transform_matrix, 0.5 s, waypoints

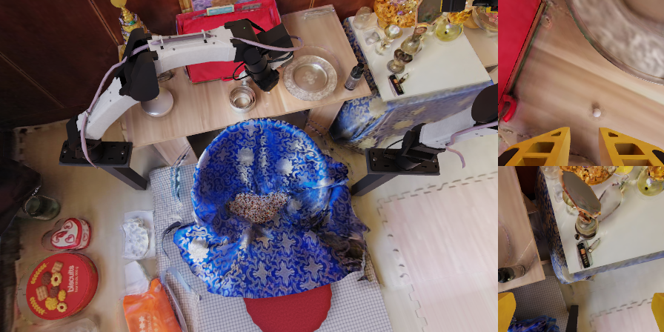R 278 -510 305, 46 0 -89, 0 -100 0, 94. L 235 -52 59, 25 -24 -94, -76 -65 -4, 18. Camera -298 -14 816, 32 1 -95, 3 -100 0
right matrix: 0.889 -0.004 0.457 0.278 -0.003 -1.000 -0.003 -0.510 0.457 0.001 -0.889 0.305; gripper: 0.094
left matrix: 0.595 -0.763 0.254 0.235 -0.724 -0.645 -0.245 -0.052 0.350 -0.038 -0.936 0.059; gripper: 0.018

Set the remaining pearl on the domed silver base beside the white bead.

right matrix: 0.889 -0.004 0.458 0.278 -0.003 -1.000 -0.003 -0.510 0.458 0.001 -0.889 0.305
left matrix: 0.590 -0.763 0.264 0.230 -0.725 -0.644 -0.242 -0.058 0.355 -0.049 -0.934 0.051
